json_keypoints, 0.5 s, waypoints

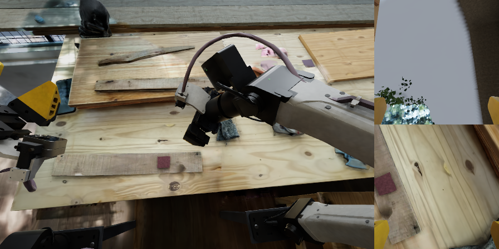R 285 -69 152, 24 44 -86, 90 -44 2, 93. L 251 199 372, 69 -66 30, 43 4 -90, 93. Camera 65 -11 577, 43 -7 -90, -9 -100 4
{"right": {"points": [256.9, -122.4, 255.7, 234.3, -44.0, 151.0, 336.0, -94.2, 152.9]}, "left": {"points": [168.4, 278.5, 336.2, 274.9, 200.9, 320.6, 226.5, 196.9, 423.2]}}

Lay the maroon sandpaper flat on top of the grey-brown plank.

{"right": {"points": [273.8, -143.4, 288.2, 265.1, -62.5, 183.3, 358.8, -126.8, 187.5]}, "left": {"points": [168.4, 278.4, 336.3, 275.1, 200.9, 320.4, 226.4, 196.6, 423.4]}}
